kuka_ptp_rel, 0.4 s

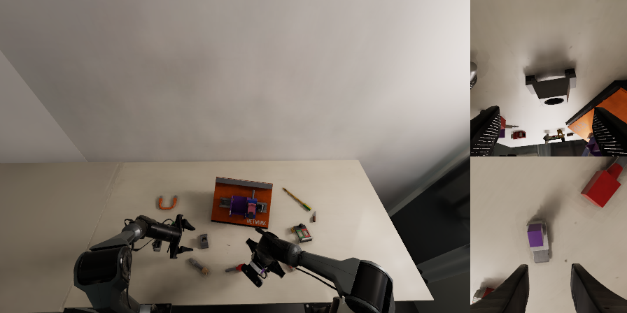R joints 57 93 -53 -5 55 -78, 173 -93 82, 7 -6 -100, 71 70 0, 35. L joints 9 100 -41 -57 54 -37, 265 196 67, 8 -66 -74, 99 0 11, 76. Camera -52 34 926, 67 -2 -74, -1 -100 2

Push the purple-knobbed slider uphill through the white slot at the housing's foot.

R: PTP_REL {A1 -0.60, A2 1.26, A3 3.12, A4 2.11, A5 -3.95, A6 -4.17}
R: GRIP(35.8)
L: PTP_REL {A1 -2.02, A2 3.14, A3 1.24, A4 -5.46, A5 -2.90, A6 0.75}
L: GRIP(76.8)
